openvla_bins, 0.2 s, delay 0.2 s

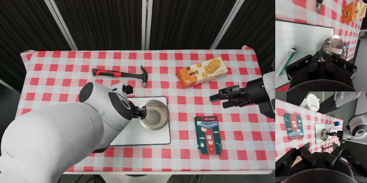R 279 38 685, -67 30 69, -75 -26 -61, 85. L 16 106 863, 53 32 78, 85 -23 -48, 9. Camera 897, -1 -39 -92

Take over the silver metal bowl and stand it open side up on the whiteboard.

128 128 128 128 128 128 255 128 129 130 128 128 128 0
